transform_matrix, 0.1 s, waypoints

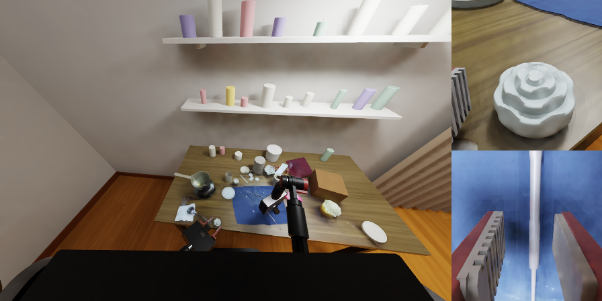R 404 -236 28, 0 0 -100, -52 86 0, 22. L 329 65 23, 69 -63 -35, -67 -74 1, 60. Base. Camera 106 -2 784, 73 2 -69, 1 -100 -1
right matrix: -0.855 -0.518 -0.002 0.404 -0.518 0.855 -0.004 -0.236 0.004 -0.003 -1.000 0.028; gripper: 0.022
left matrix: 0.265 -0.671 0.693 0.329 -0.231 -0.741 -0.630 0.065 0.936 0.006 -0.351 0.023; gripper: 0.060
base: 0.000 0.000 0.000

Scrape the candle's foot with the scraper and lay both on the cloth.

right matrix: -0.852 -0.524 0.001 0.404 -0.524 0.852 0.001 -0.236 -0.001 0.000 -1.000 0.028; gripper: 0.021
left matrix: 0.268 -0.670 0.693 0.328 -0.231 -0.743 -0.629 0.065 0.935 0.009 -0.353 0.023
